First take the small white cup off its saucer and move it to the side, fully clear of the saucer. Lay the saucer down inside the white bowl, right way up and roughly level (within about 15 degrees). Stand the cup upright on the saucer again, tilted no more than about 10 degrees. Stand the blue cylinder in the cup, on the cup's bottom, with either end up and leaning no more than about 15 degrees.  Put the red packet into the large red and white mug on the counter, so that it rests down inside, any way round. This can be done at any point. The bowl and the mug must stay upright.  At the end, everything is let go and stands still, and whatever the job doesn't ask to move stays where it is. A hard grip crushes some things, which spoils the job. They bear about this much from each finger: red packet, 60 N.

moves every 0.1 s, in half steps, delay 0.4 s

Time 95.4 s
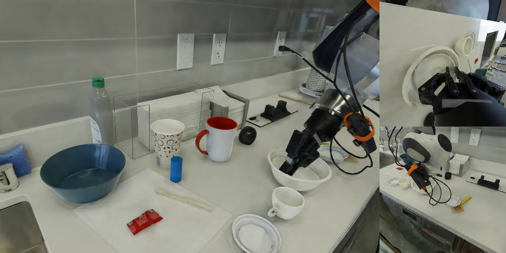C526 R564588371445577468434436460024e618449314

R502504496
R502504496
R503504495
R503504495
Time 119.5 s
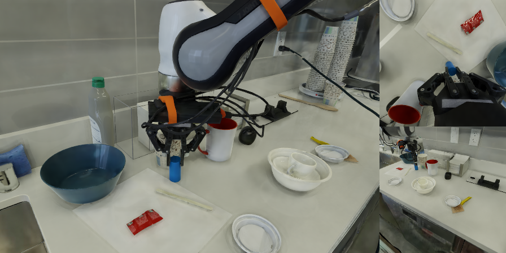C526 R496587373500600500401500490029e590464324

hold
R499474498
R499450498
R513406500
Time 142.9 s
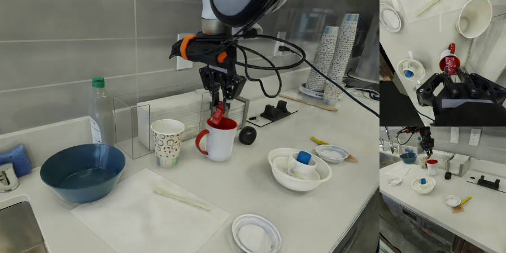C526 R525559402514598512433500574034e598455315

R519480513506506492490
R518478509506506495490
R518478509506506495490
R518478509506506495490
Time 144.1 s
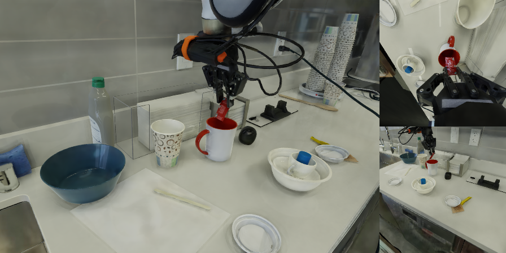C526 R528557406519597515435501576034e598456316

R502504499
R500504497
R500504497
R500502497
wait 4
R499522498
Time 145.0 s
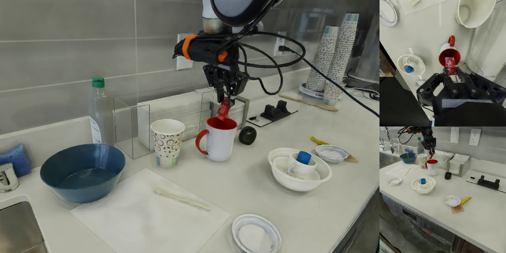C526 R528557406519597515436501577034e598455316

R497544497
R496568498
R494580502
R492574506
R492566509
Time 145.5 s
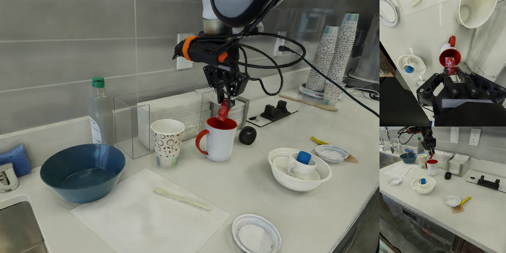C526 R529558405519597515436501576034e598456316

R492554512
R492544512
R493538514
R493532514
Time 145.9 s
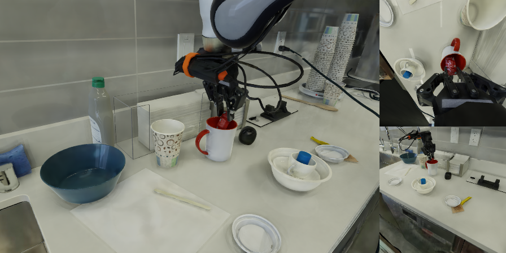C526 R529568403519597514435502576034e597457317

R493526514
R493524514
R493524514
R493526514
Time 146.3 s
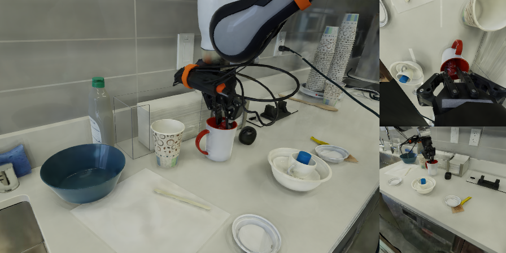C526 R529574403519597514435502576034e595458319

R493528514
R494522515504500502514
R494518515504500502509
R496512514504502502509
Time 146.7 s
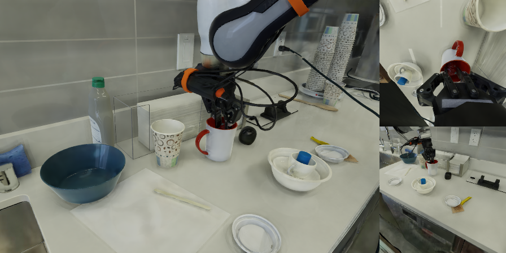C526 R529576403519597514435502576034e594459319

R497510513
R496510511
R496508511
R496508511
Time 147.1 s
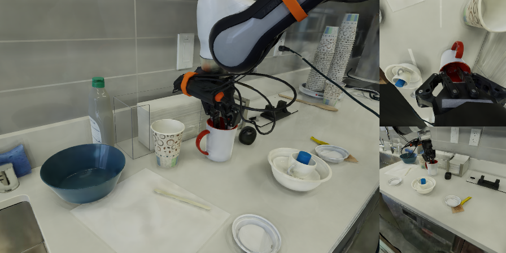C526 R528578404519597514435501576042e594460320

R498506510
R497504505
R497500503
R496498501
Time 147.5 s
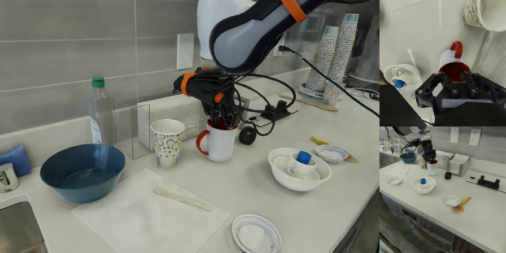C526 R528579404518597515435500576042e594460320

R496496501
R496496501
R497498503
hold
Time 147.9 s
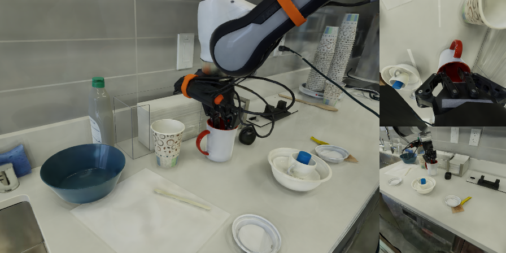C526 R529580405518597515436500577042e593460321

hold
hold
hold
hold
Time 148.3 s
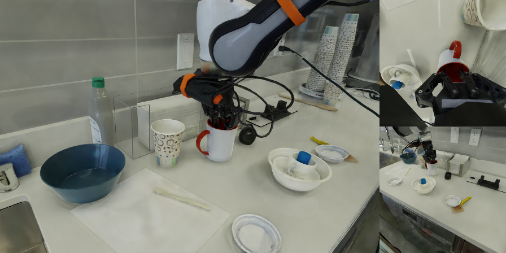C526 R528579405518597516435500576042e593460320

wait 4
R502474499
R502448499
R502410496499498498517
R502378493499498498517
R502380493498498501514
R502394490497496503505
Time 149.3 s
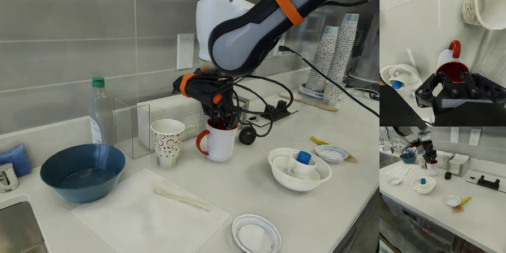C526 R528579406519597516436500577042e593460320

R505436488497496503500
R504470486494496502500
R503494485494494502500
R501502483493494501500
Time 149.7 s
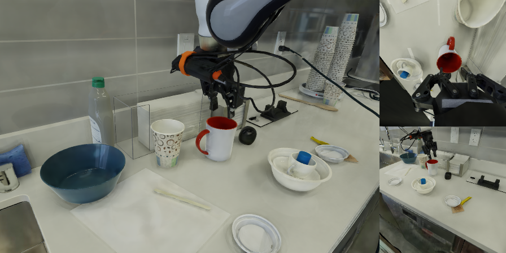C526 R527564407520596517437499578060e595458318

R500502484494494502500
R500502484494496502500
R501502486494496502500
R501500489
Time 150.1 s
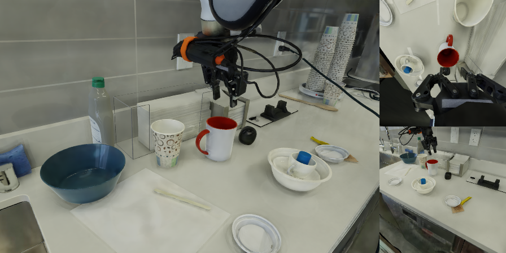C526 R528558407520596518437499578060e597456316

R502500490
R503498495
R505498496
R503496497
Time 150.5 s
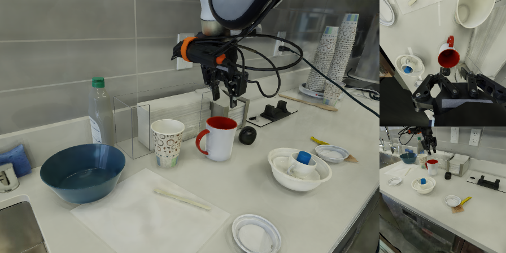C526 R528558406519597516435500576060e597456316

R503496497
hold
hold
hold
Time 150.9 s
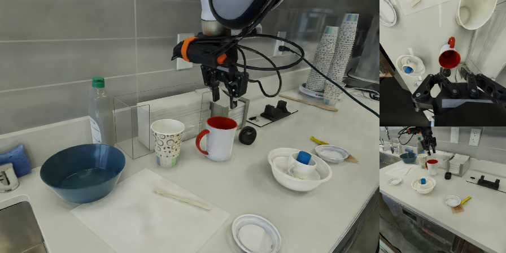C526 R528558405519597515435501576060e598456315

hold
hold
hold
hold
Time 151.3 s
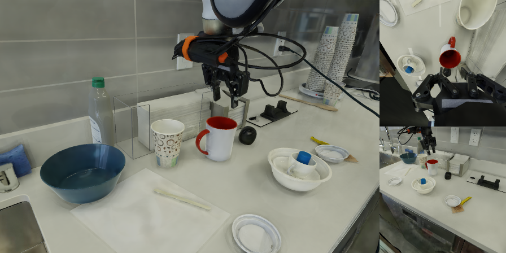C526 R528558405519597516435501576060e598455315

hold
hold
hold
hold
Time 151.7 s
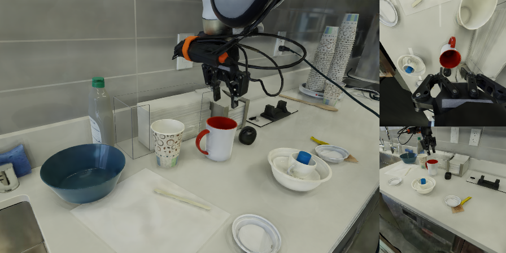C526 R528558405519597515435501576060e598455315

hold
hold
hold
hold
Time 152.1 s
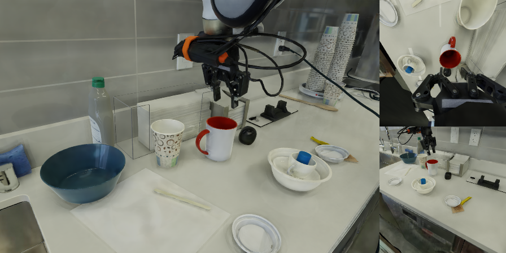C526 R528558405519597515435501576060e598455315

done
